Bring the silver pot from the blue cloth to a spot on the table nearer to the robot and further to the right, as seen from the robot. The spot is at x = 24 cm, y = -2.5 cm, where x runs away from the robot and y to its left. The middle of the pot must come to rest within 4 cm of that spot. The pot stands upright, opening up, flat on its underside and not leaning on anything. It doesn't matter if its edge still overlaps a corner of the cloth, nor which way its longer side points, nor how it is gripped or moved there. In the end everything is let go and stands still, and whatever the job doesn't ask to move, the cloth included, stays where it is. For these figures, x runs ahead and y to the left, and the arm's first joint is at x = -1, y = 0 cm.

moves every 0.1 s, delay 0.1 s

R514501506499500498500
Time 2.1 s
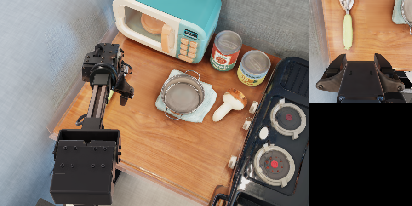C566 R479698345494600499409495540053

R529503513499501496500
R535504516499502495500
R539510516498504496500
R537513515498503496500
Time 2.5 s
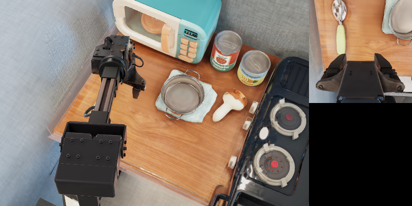C566 R487697349499600499408499538053

R534513513498503496500
R523510508498503498500
R519511506498502498500
R518513506498502498500
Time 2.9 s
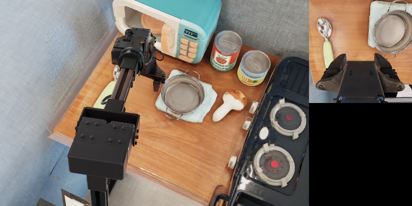C566 R497700354504600498408505540053

R517513506498502498500
R515512505
R512510504
R511509503499502499500
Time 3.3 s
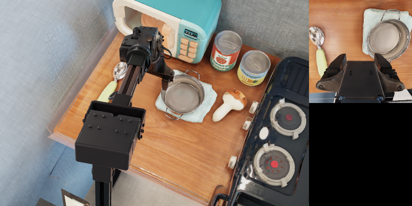C566 R502704356506600496409507540053

R511508503
R510508503500502499500
R510508503
R510508503500502499500
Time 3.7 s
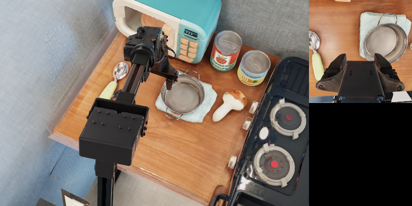C566 R504705357508600495409509540053

R507506502
R505504502
R504503502
R504503501
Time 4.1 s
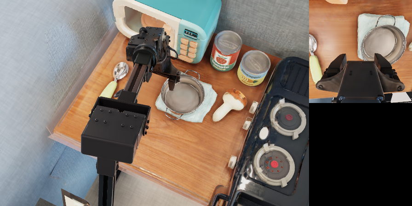C566 R505706357508600495409510540053

R504503501
R504504501
R503503501
R502502501
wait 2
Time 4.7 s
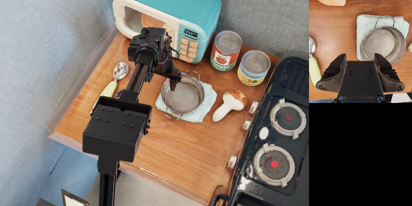C566 R506707357508599495409510541053

hold
R502511501
R504521501499499499500
R503524499499500500495
R501522498499500501495
R500515498499500500486
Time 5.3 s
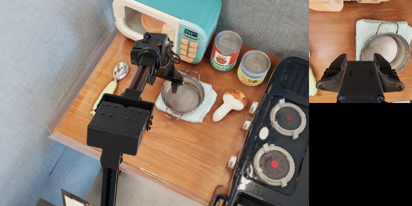C566 R507713359510599496409510540050

R499510498499500500488
R499506498499500501460
R499503498499500501462
R499502498499500500477
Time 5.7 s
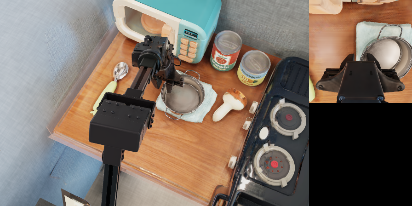C566 R508716359510599496409511540016

R499502498499500500494
R498502498499500501494
R498502498499500501493
R499494498
R499487499
R498478494
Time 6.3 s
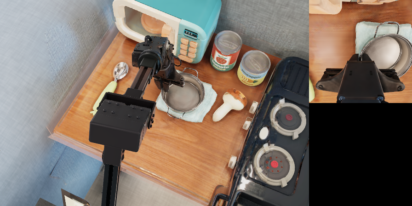C566 R508716359510599495409511540008

R498472489
R499477493
R500487499
R500495499
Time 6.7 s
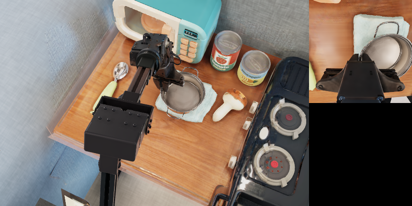C566 R507710356510599495409511540008

R500496499
R500496499
R500496499
R501497500
R500497500
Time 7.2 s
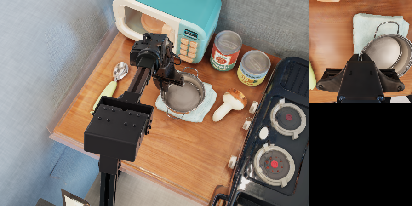C566 R507710356510599495409511540008

R500498500
hold
hold
hold
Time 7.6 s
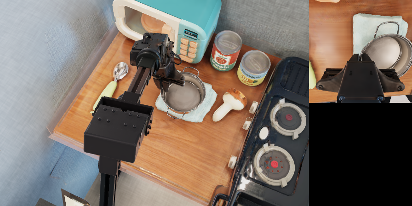C566 R508709356510599495409511540008

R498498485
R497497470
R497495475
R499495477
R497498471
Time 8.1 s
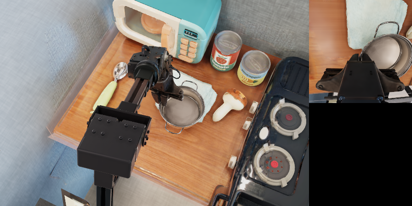C566 R506709346509599492409511540008

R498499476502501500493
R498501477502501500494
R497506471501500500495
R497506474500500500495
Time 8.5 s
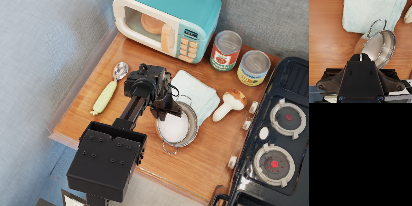C566 R505708336509599495409510540006

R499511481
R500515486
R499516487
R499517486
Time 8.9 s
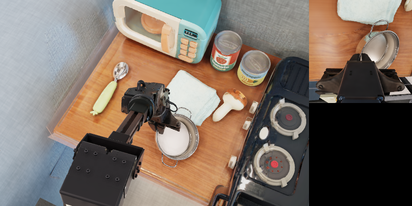C566 R505710331510600499409509540007

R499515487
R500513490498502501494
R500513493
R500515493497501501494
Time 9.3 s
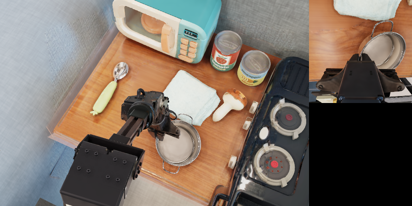C566 R505712328510600500409509540007

R500516494497501501494
R500517494497501501494
R500515494497501501494
R500512494497501501494
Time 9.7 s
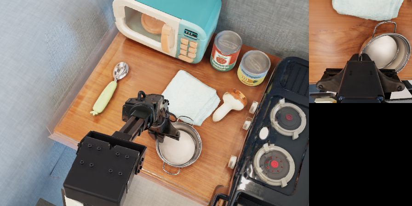C566 R505715328510600499409509540007

R500509495
R500508495
R500508495
R500508495
R500507496
R500507496
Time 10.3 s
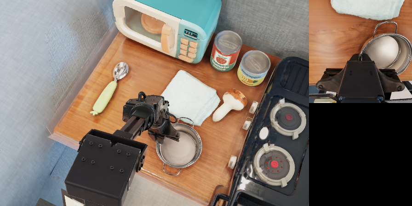C566 R505716328509600499409509540007

R500504497
R499504497
R499504497
R500503498499501500518
R500503498499501500518
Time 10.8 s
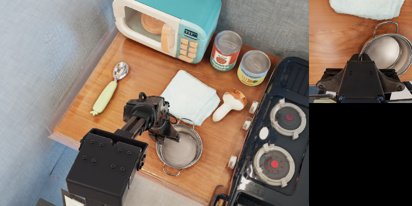C566 R505717327509600498409509540009

R500502498499500500513
R500496504
R500496504
R500497503
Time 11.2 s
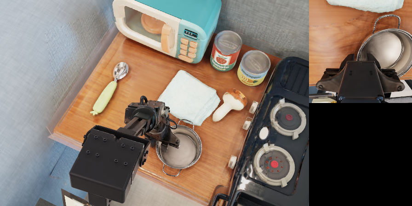C566 R505720325508599494409510541024

R500498502
R500486502501500500516
R500474501501500500516
R500457502501500500522
R500446503501500500515
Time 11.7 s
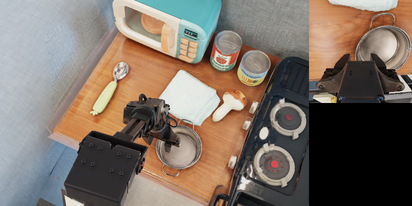C566 R505714324509599493409511541042

R500463504503500500508
R500485504504500500500
R499496501
hold
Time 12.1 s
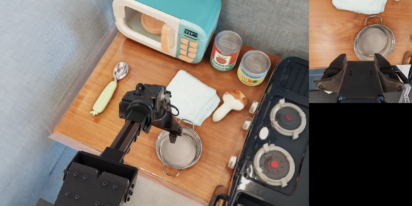C566 R505702325510599496409511540053

hold
hold
hold
hold
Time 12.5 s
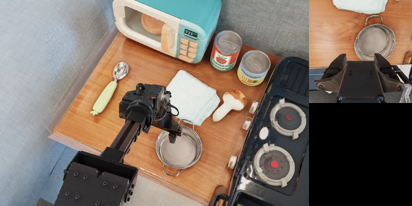C566 R505702325509599496409511540053

hold
hold
hold
hold
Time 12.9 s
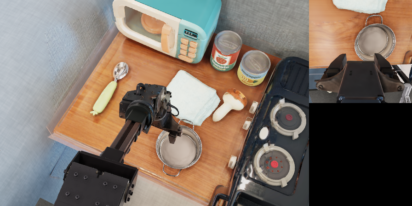C566 R505702325509599495409510541053

hold
hold
hold
hold
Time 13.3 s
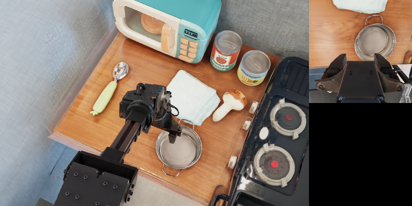C566 R505702325509599495409510541053

done
